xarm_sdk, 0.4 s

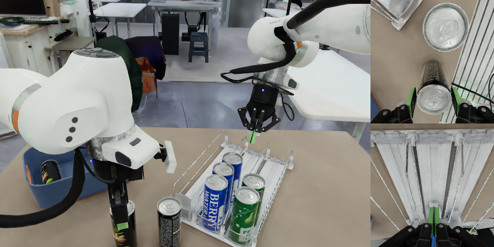R 555 -204 115, -37 22 -90, -52 -86 0, 0. L 270 131 102, 1 -2 -100, -97 -24 0, 61. Camera -153 9 562, 87 -1 -49, 0 -100 3
right.set_servo_cartesian([554.8, -204.4, 115.0, 179.9, 25.2, -31.1])
right.set_gripper_position(5)
left.set_servo_cartesian([270.1, 131.4, 101.9, -179.8, -1.0, -75.9])
left.set_gripper_position(629)

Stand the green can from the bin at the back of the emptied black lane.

right.set_servo_cartesian([539.5, -187.7, 149.6, 180.3, 23.4, -24.9])
right.set_gripper_position(0)
left.set_servo_cartesian([272.2, 132.7, 130.3, -180.2, -1.0, -74.9])
left.set_gripper_position(633)
